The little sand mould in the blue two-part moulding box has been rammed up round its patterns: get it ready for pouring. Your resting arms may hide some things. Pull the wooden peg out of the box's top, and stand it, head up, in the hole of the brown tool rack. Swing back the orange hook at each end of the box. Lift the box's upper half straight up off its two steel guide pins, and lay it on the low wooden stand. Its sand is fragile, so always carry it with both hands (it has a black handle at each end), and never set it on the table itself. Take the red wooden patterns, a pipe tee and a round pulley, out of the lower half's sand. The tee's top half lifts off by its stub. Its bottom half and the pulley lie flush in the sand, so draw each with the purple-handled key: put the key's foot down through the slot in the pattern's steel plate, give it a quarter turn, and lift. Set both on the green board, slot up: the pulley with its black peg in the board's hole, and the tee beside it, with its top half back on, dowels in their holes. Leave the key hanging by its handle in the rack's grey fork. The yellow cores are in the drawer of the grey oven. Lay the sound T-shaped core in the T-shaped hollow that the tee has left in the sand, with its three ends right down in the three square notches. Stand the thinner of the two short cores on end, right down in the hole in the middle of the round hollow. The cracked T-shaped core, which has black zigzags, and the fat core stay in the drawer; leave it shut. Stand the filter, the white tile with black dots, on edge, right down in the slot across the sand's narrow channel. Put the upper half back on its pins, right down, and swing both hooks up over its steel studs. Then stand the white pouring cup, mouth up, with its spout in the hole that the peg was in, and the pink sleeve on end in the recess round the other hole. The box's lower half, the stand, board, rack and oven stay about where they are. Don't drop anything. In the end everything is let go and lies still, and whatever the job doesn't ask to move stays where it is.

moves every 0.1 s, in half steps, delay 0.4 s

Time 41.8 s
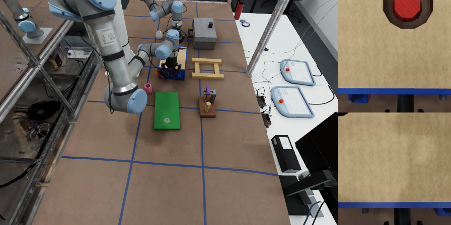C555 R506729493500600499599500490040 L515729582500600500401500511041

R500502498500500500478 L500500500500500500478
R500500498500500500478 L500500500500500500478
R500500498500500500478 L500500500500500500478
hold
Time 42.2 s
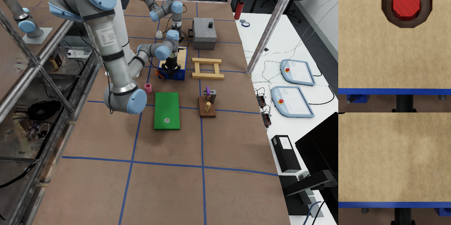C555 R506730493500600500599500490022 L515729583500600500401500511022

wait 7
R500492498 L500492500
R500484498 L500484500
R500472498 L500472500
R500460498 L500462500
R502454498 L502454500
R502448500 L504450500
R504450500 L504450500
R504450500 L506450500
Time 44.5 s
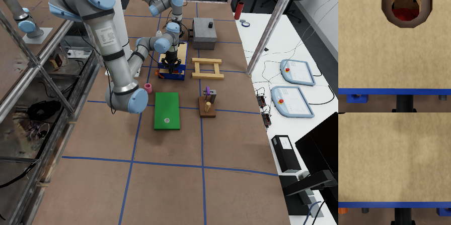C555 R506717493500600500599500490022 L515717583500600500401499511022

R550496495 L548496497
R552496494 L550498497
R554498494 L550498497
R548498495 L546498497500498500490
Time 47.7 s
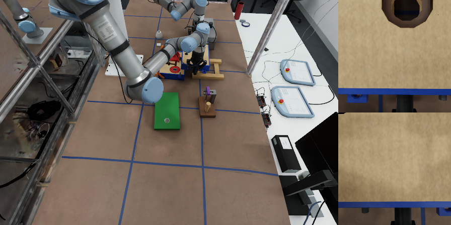C555 R548717489500600500600500492022 L556716579500600501400500508022

R554494496 L550496497
R554494494 L550496497498498500490
R554494494 L552496494
R550494495 L548496495
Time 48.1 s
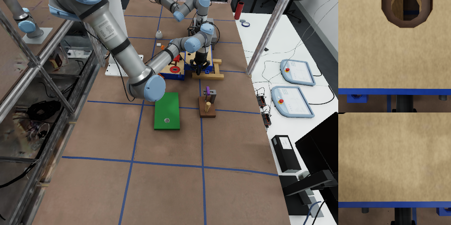C555 R554717489499600500600501492022 L561717578500600501400500508022

R550496495500498500490 L548498497
R550498497 L548498497
R552498496 L548500497
R552500496 L550500497
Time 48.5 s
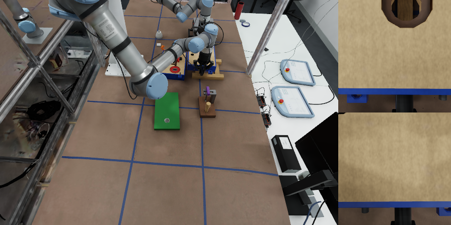C555 R560717488499600500600501492022 L567717578499600500400499508022

R554500496 L552500496
R554500496 L552500496
R548498497 L546498497
R542506497 L542508497
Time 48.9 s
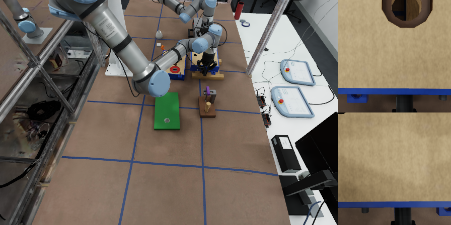C555 R565718488499600500600501493022 L572718577499600500400499507022

R536516496 L536516498500498498490
R534524496 L532524498
R530526496 L528526498
R522528499 L522530499
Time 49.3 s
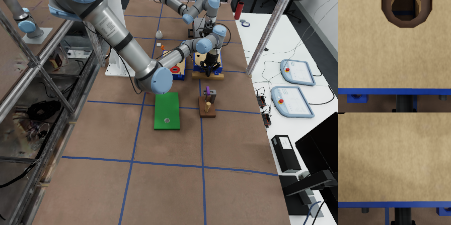C555 R571719487499600500600501493022 L577718577499600500400499507022

R516530499 L516534499
R510532499 L510534499
R506532500 L506534502
R504530500 L504532502
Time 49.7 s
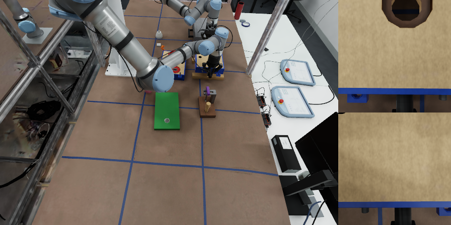C555 R574722487499600500600501493022 L580722577500600500400500507022

R504524500 L504526502
R504522500 L504524502
R504520500 L504522502
R502518500 L504522502
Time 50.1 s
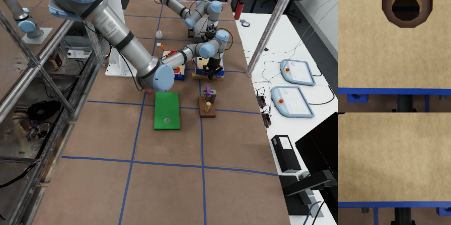C555 R575727487499600500600501493022 L581726577500600500400500507022

R502518500 L502520502
R502516500 L502518502
R502514500 L502516502
R504512500 L504514502
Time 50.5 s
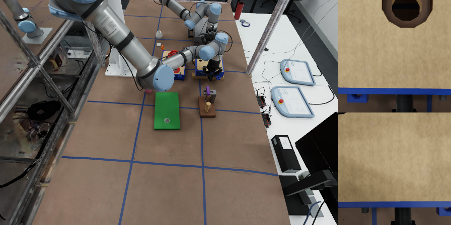C555 R575730487499600500600501493022 L581729577500600500400500507022

R504510500 L504512502
R504510500 L504510502
R504508500 L504510502
R504506500 L504508502
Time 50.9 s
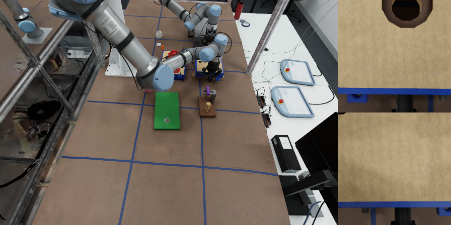C555 R575732487499600500600501493022 L581732577500600500400500507022

R502506500 L504508502
R502506500 L502506502
R502504500 L502506502
R502504500 L502506502
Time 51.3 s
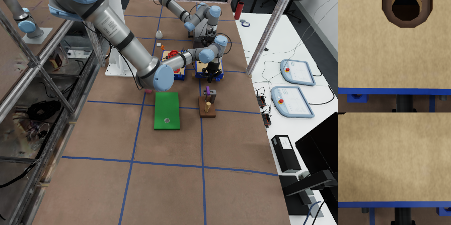C555 R575734487499600500600501493022 L581733577500600500400500507022

R504504500 L502506502
R504504500 L504506502
R504504502 L504506502
R504504500 L504506502
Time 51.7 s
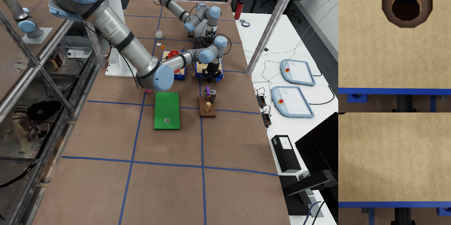C555 R575735487499600500600501493022 L581734576500600500400500507022

R504504500 L504506502
R502504500 L502506502
L502504502
hold
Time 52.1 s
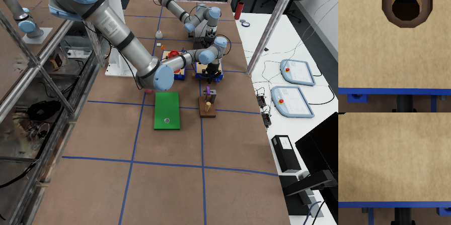C555 R575736487499600500600501493022 L581735577500600500400500507022

hold
hold
R502498502500498500520 L502502502500500500520
R502498502500498500520 L502500502500500500520
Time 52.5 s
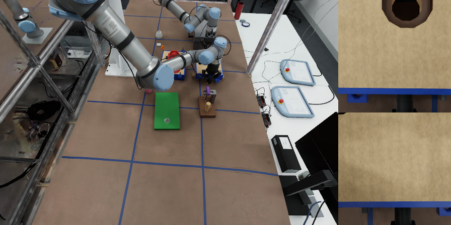C555 R575736487499600500600501493022 L581736576500600500400500507022

R502498502500498500520 L502500502500500500520
R502498502500498500520 L502502502500500500520
R502498502500500500517 L502502502500500500520
L502500500500500500506
R502496502
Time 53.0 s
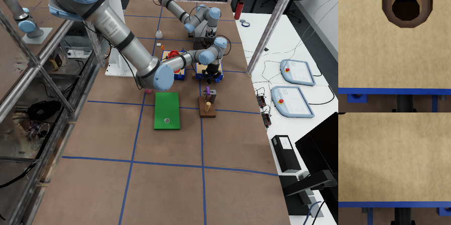C555 R575736487499600500600501494025 L581736576500600500400500507022

R502496504
hold
L502498498
hold
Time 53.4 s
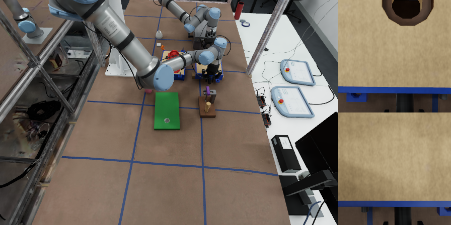C555 R575736486499600500600501494042 L581736577500600500400500506042

hold
hold
R500488498 L500486500
R500476498 L500474500
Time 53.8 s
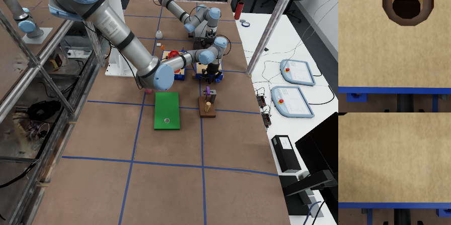C555 R575736487499600500600501494042 L581736577500600500400500507042

R500464498 L500462500
R500458498 L500456502
R498456496 L500454504
R498462496 L500462506
R498462496 L500460506
R498460496 L500460504
R498464496 L500462504
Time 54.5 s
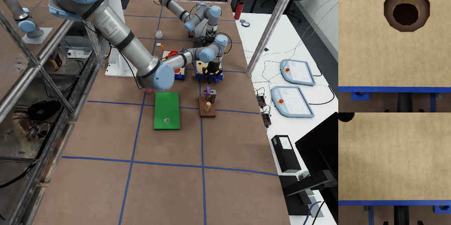C555 R576731487499600500600501493042 L581731576500600500400500507042

R498472496 L498472504
R498484496 L498482504
R500492496 L498490506
R500498498 L500496506
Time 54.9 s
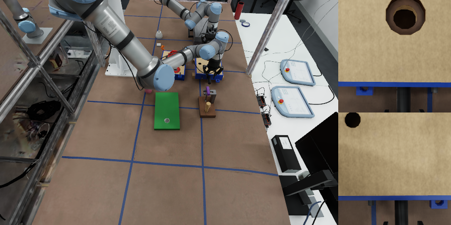C555 R576726487499600500600501493042 L582726576500600500400500507042

L500498506
L500500504
hold
hold
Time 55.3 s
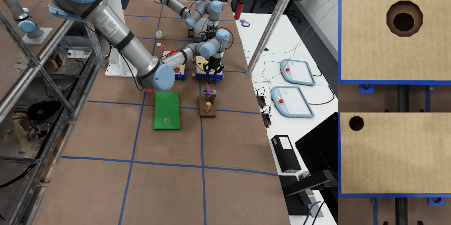C555 R575724487499600500600501493042 L582724576500600500400500507042

hold
hold
hold
L498500504
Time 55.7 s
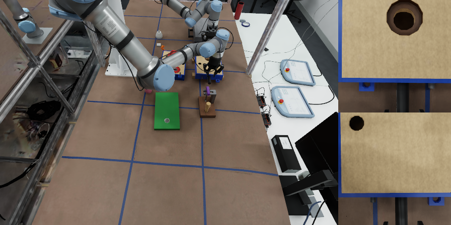C555 R575724487499600500600501494042 L582724577500600500400500507042

L491498517498504494500
L478494536493506488500
L464484555489510481500
L445472572482512475500
L426454585480516469500
L408434592476516466500
L396414593474516466500
L388398590474516466500
